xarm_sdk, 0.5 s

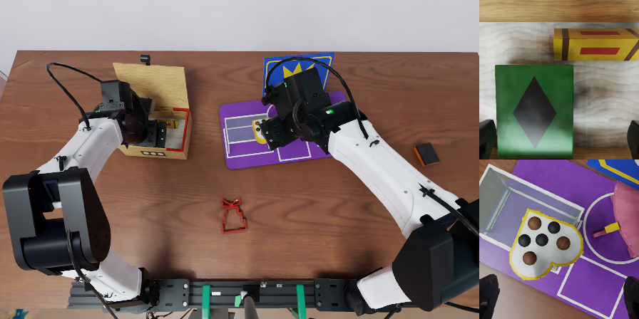R 396 -66 159, 43 26 -87, 53 -85 1, 84. L 409 285 70, 35 -4 -93, -9 -100 1, 88. Camera 67 36 793, 35 -1 -94, 0 -100 1
right.set_servo_cartesian([396.3, -66.3, 159.5, 179.2, -29.9, 32.5])
right.set_gripper_position(748)
left.set_servo_cartesian([409.0, 284.9, 69.7, 179.2, -20.8, -4.7])
left.set_gripper_position(784)

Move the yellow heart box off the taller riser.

right.set_servo_cartesian([394.0, -55.6, 150.0, 180.0, -30.3, 34.4])
right.set_gripper_position(754)
left.set_servo_cartesian([420.5, 291.1, 65.7, 180.0, -21.9, -4.1])
left.set_gripper_position(791)
